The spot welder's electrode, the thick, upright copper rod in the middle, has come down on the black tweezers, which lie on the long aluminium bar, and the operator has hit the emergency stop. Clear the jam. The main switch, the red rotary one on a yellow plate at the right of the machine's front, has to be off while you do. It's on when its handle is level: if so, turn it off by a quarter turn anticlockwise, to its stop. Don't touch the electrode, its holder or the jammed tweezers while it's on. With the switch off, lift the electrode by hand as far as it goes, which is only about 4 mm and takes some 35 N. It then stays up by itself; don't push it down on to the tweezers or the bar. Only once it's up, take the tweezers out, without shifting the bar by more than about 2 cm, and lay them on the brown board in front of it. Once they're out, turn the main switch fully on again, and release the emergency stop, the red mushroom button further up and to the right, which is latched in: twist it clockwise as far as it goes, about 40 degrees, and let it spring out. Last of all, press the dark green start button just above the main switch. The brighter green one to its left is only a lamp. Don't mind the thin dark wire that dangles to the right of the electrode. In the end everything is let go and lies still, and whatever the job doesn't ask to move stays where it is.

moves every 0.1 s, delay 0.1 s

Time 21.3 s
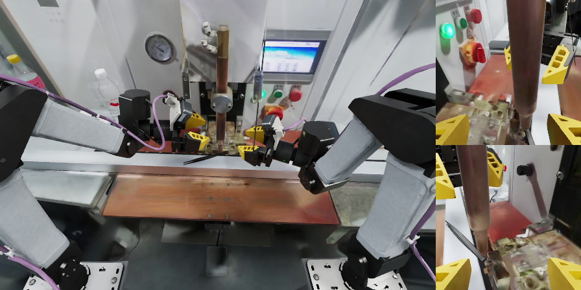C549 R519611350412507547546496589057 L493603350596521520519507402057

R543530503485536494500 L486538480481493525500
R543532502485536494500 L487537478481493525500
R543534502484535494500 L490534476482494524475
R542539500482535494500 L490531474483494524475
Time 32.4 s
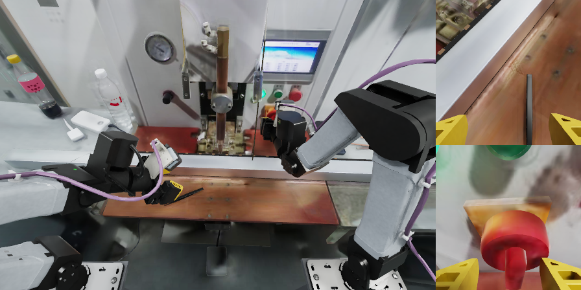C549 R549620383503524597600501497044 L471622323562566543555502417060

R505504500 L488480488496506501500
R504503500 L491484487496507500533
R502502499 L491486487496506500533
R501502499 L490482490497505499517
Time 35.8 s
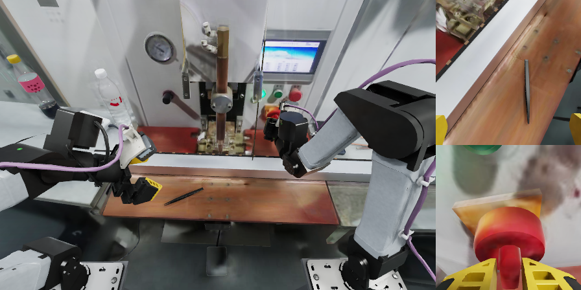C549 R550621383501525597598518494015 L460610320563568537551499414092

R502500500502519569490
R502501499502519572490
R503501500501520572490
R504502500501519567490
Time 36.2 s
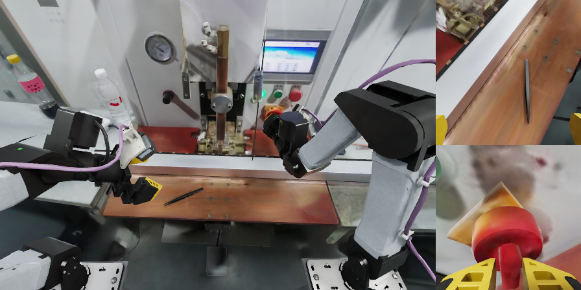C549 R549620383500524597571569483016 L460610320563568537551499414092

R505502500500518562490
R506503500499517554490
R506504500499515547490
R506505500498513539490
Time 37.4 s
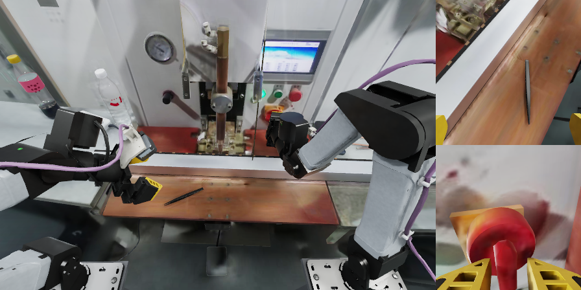C549 R548621382500525597492596475034 L460610320563568537551500414092

R503491490501501489505
R506482483501499484529
R508472478502497480527
R509462480506495478513
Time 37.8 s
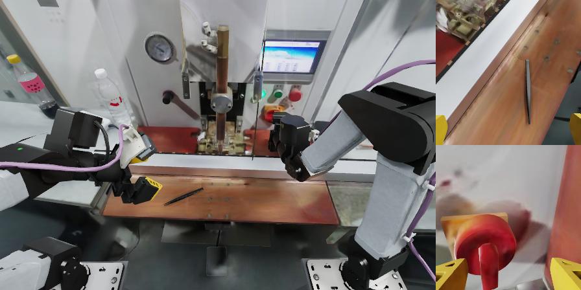C549 R551622378503529596502596471068 L460610320563568538551500414092

R510460484508495476500
R513462488510495475500
R516461491512495475500
R518459498514496475500
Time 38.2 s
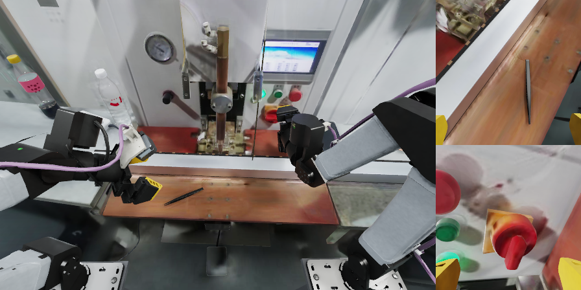C549 R554613372504523597525594476074 L460610320563568538551500414092

R516454503517495476500
R509455510518494476500
R505458513518494476500
R501465518515494477500
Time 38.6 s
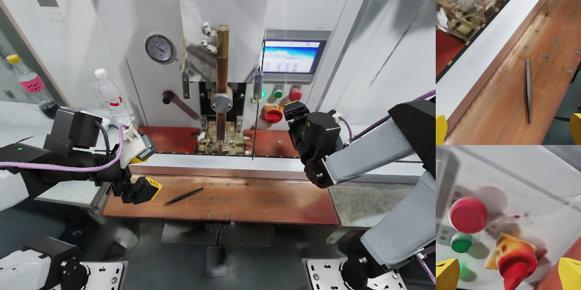C549 R562607373507514599548586484074 L460610320563568538551500414092

R498472524511494478500
R495475521510495485500
R494474522510495491500
R494477521509496496500
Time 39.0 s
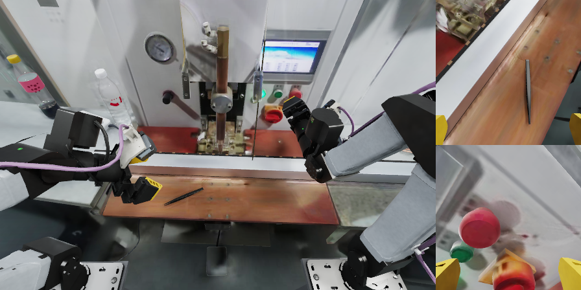C549 R563604377507509599565575488074 L460610320563568538551500414092

R495479522509496499500
R495479519508497500500
R494481516508497501500
R495481516508497501500
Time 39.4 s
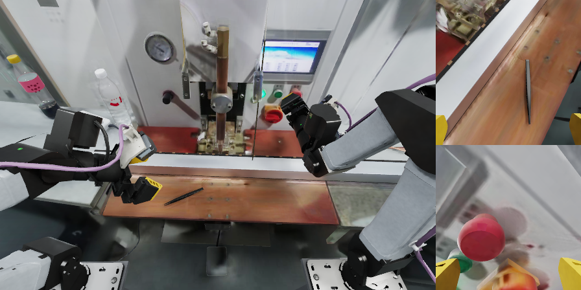C549 R563604381506508599567573490074 L460610320563568538551500414092

R495482516507497501500
R496482517507497501500
R496481517507497501500
R497483515506497501500
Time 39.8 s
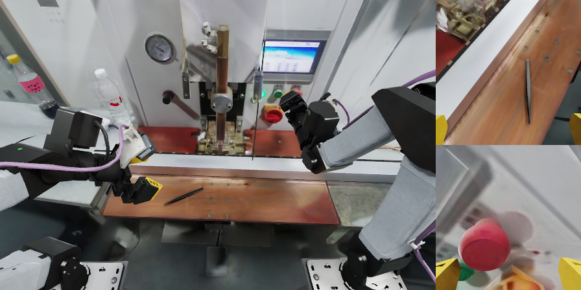C549 R563603384506507600567573491074 L460610320563568538551500414092

R496486510506497501500
R495487508505497501500
R495487508505497501500
R495486508505497501500
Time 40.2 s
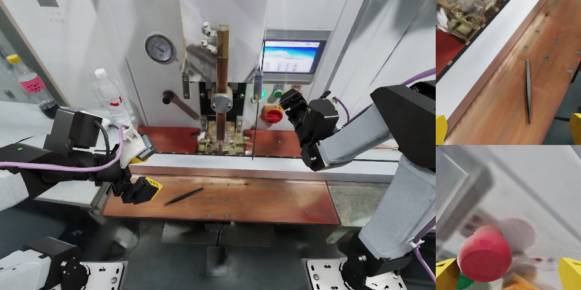C549 R563602385506506600567574491074 L460610320563568538551500414092

R495486508505497501500
R496488506505497500500
R497492503504498500500
R498494501
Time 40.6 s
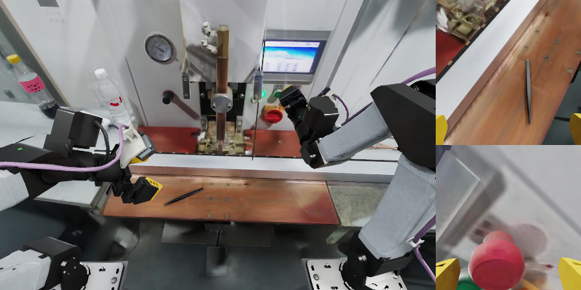C549 R562601387504504600567574494074 L460610320563568538551500414092

R499494501
R500494501
R500496501
hold
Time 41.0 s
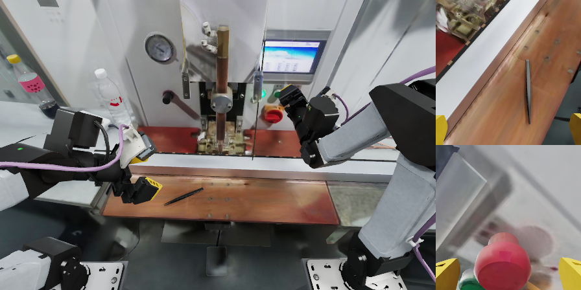C549 R562599387503502600567574497074 L460610320563568538551500414092

hold
hold
hold
R501501500499500500460
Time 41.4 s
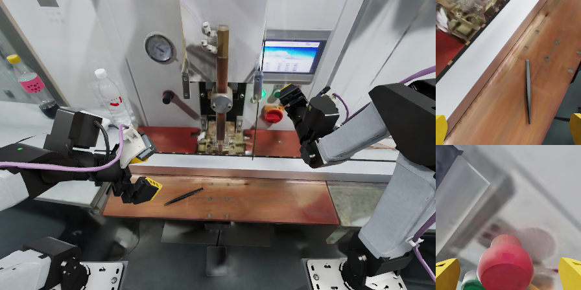C549 R562599387503501600567574497074 L460610320563568538552500414092

R501500500499500500460
R500500500499500500473
R502503499498501500490
R502503499498502500491
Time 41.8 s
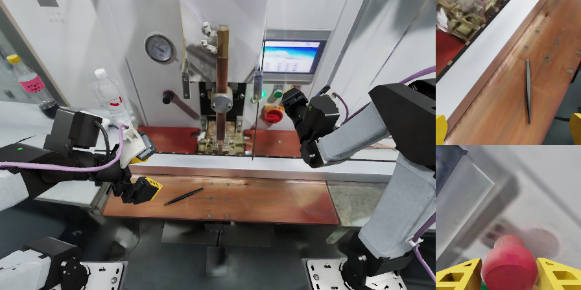C549 R561598388502500600567574499038 L460610320563568538552500414092

R502503499498501500491
R501503499499501512490
R501503499499501524490
R501503499500501538490
R501503499500501548490
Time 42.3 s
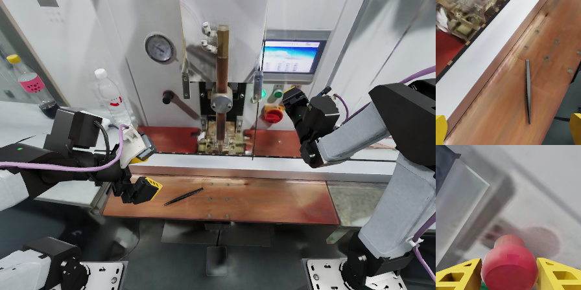C549 R561598388502500600559581499038 L460610320563568538552500414092

R502503499500501551490
R502503499500501550490
R502504499500501543490
R502504499499501537490
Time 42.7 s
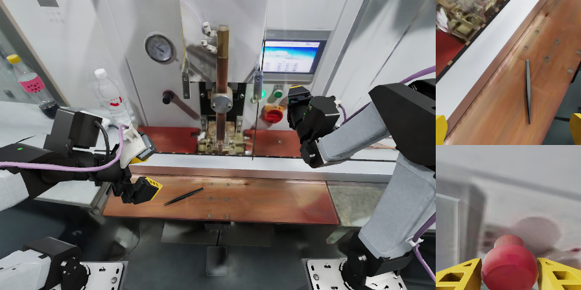C549 R561598388502500600519598500038 L460610320563568538552500414092

R502504499499501530490
R502505499499501525490
R502505499499501521490
R502505499499501520490
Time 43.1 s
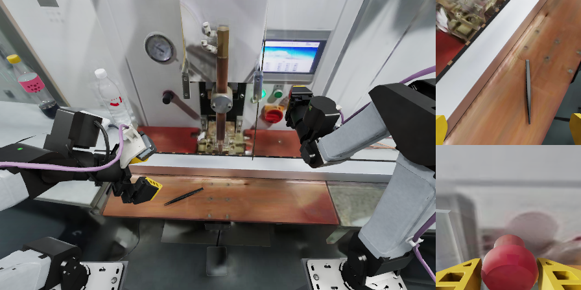C549 R561598388502500600502600500038 L460610320563568538552500414092

R502505499498501519516
R502505499498501519516
R502505499498501514511
R502503499499501509500
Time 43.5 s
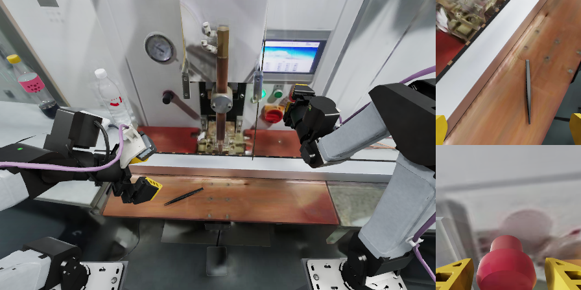C549 R561599388502501600490600499052 L460610320563568538552500414092

R502501499500501505500
R502501499
R499501484498501495500
R497502469496501490500
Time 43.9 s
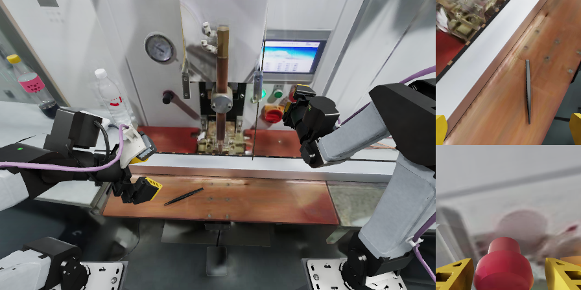C549 R561599387503502600483599499052 L460610320563568538552500414092

R496502467495500489500
R482501472489498487500
R469505480484497485500
R471509484484497487500
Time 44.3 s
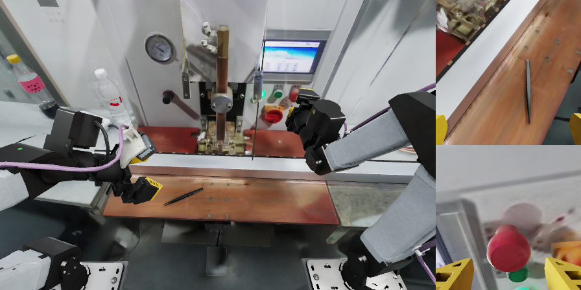C549 R560598380504506600489599494052 L460610320563568538552500414092

R474511492483498489460
R479510500482500492460
R478505502484500494467
R483501504489499496486
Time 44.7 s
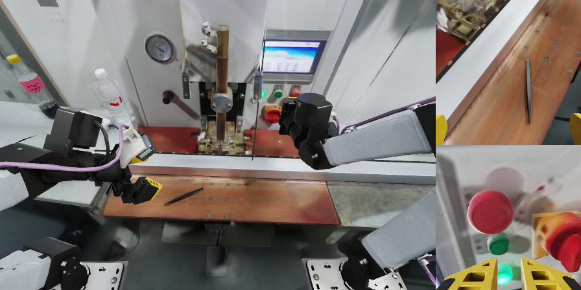C549 R552600378503522598496598478008 L460610320563568538552500414092

R492503505493500497500
R497504506496500497500
R497502506498499497500
R496502508498499498500
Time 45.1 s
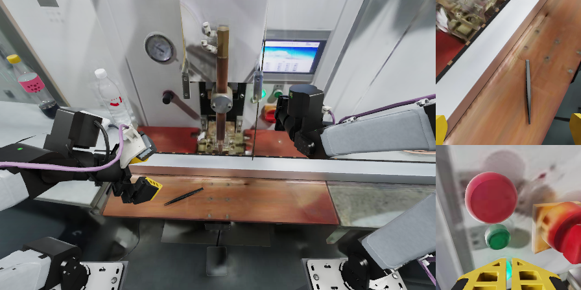C549 R550600379504528596497596472000 L460610320563568538552500414092

R496503509498499498500
R496503511499499498500
R497503511
R498504509499498498500
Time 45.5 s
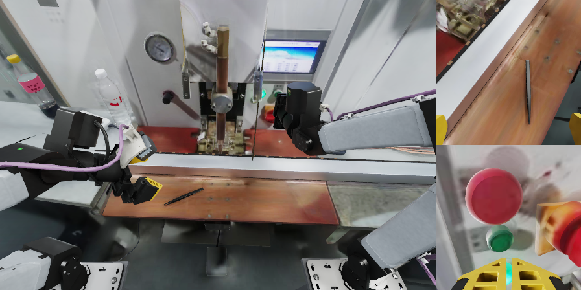C549 R549600381504528596497596472000 L460610320563568538552500414092

R497502506
R496501504499498498500
R495500504500497498500
R495501504500497498500
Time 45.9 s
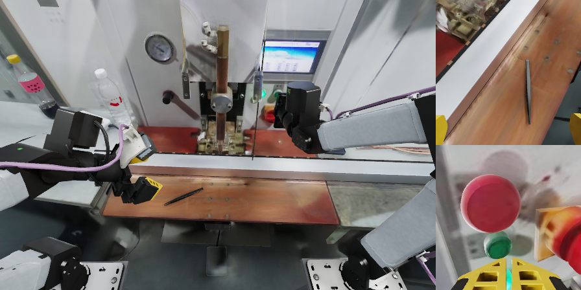C549 R550600382505529596497596471000 L460610320563568538552500414092

R495501503499497498500
R495500503500498498500
R496499502
R497501501
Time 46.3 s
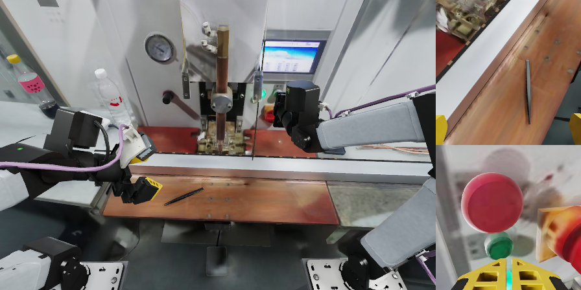C549 R550600383505529596497596471000 L460610320563568538552500414092

R497501500
R497500500
R498499500
hold
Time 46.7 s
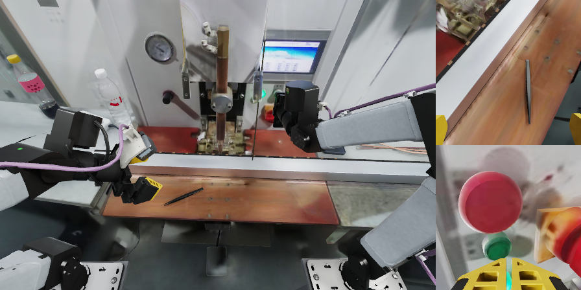C549 R550601383505529596499596471000 L460610320563568538552500414092

R499499505
R499499509
R499499511
R499499508
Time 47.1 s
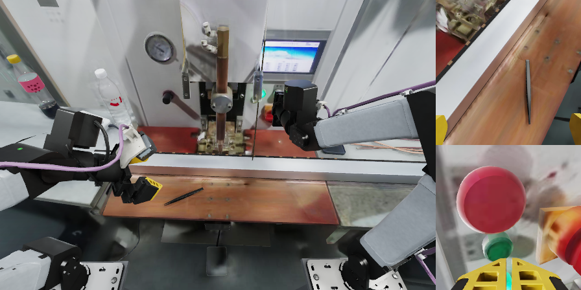C549 R549601385504529596499596471000 L460610320563568538552500414092

R502499507
R503500508
R504500509
R504500509
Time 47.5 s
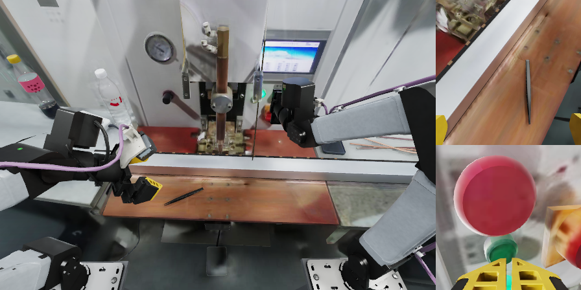C549 R548600387503529596499596471000 L460610320563568538552500414092

R504500506
R504500505
R504500504
R504500504
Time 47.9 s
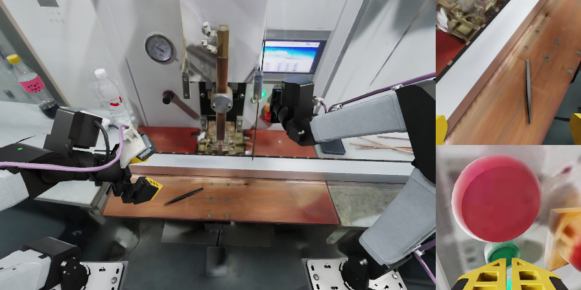C549 R548600388504529596500596471000 L460610320563568538552500414092

R503500503
R503500503
R503500503
R503500503
R503500503
R503500503
R503500503
R503500503
R503500503
R505500488
R507500474
R508501465
R514500456500500500540
R517496457501500501540
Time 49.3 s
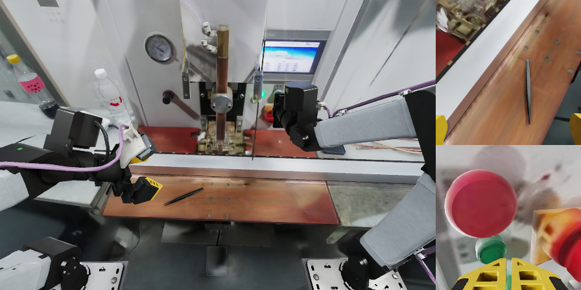C549 R550602383504530595500595470007 L460610320563568538552500414092

R518497460502500501540
R513499471501500501540
R515502478501501501540
R516502481501500500526
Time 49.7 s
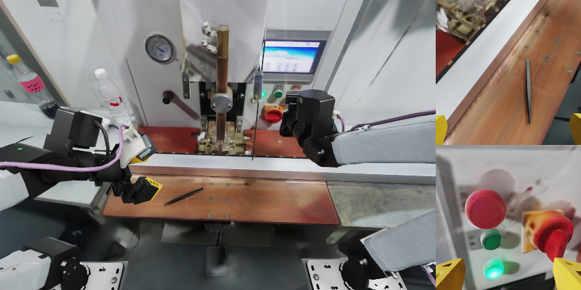C549 R554601374503529596500596471073 L460610320563568538552500414092

R517503480500500500511
R515500482
R511499484
R509503484
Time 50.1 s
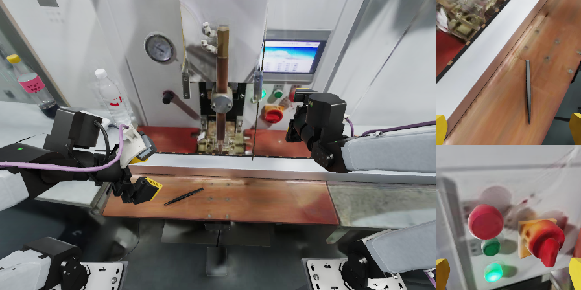C549 R559600371504529596499596471091 L460610320563568538552500414092

R509505484
R509505484
R510505484
R508505486
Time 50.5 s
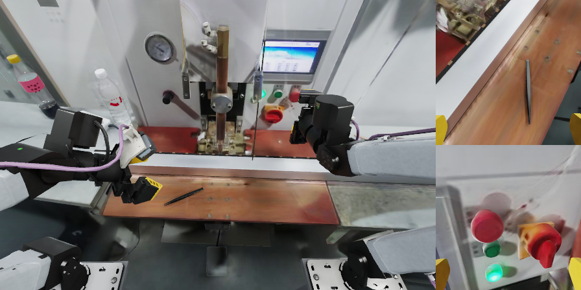C549 R561600369504529596499596471091 L460610320563568538552500414092

R505505487
R502505489
R502505489
R502506489
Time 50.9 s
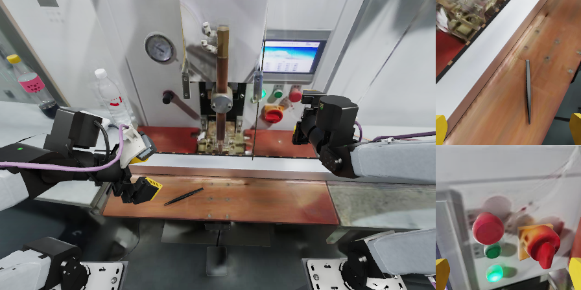C549 R562600368503529596499596471091 L460610320563568538552500414092

R502506489
R502504491
R501501495
R500500498
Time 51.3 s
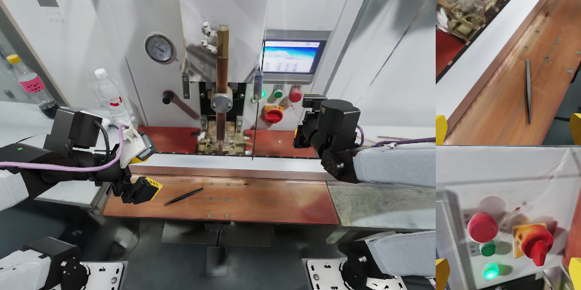C549 R563601366503529596499596471091 L460610320563568538552500414092

hold
hold
hold
hold
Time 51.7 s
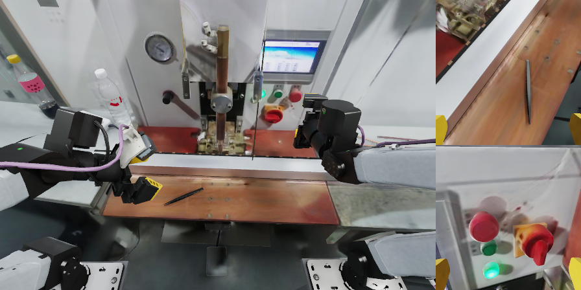C549 R563601366503529596499596471091 L460610320563568538552500414092

hold
hold
hold
hold
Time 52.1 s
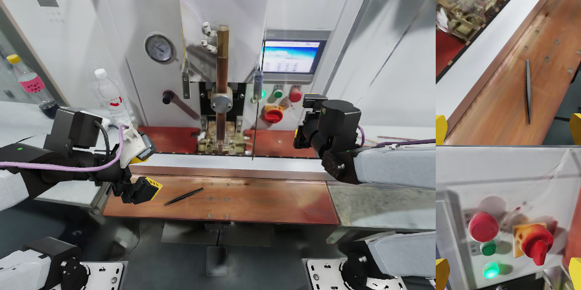C549 R563601366503529596499596471091 L460610320563568538552500414092

hold
hold
hold
hold
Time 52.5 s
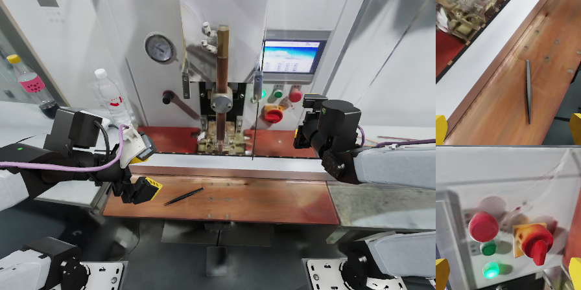C549 R563601366503529596499596471091 L460610320563568538552500414092

done
